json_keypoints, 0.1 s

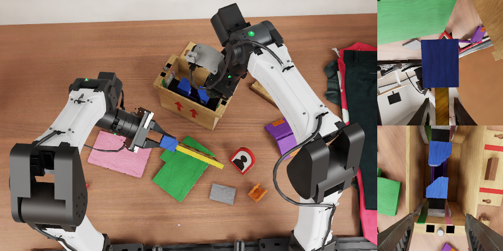R 404 -50 182, 15 25 -96, 89 -46 2, 56. L 269 77 151, -24 -83 -50, 84 -43 32, 24. Camera 24 31 896, 36 -1 -93, -4 -100 0
{"right": {"points": [386.4, -79.4, 296.6, 370.4, -32.1, 181.0, 438.1, -67.2, 182.4]}, "left": {"points": [297.3, 176.7, 211.6, 287.8, 67.2, 158.5, 250.4, 86.5, 144.1]}}

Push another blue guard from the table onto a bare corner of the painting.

{"right": {"points": [390.0, -74.5, 283.1, 370.4, -29.5, 167.1, 438.3, -64.7, 167.2]}, "left": {"points": [297.3, 176.7, 211.6, 277.4, 72.5, 154.5, 260.6, 81.2, 148.0]}}
